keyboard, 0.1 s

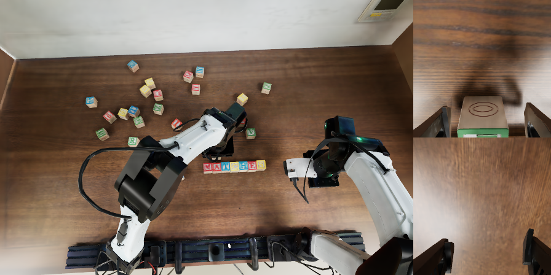R 312 702 151, 0 100 0, -6 0 100, 61. L 34 773 240, 0 100 0, 100 0 6, 58. Camera 794, 0 93 36, 100 0 0

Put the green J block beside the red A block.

L> x3
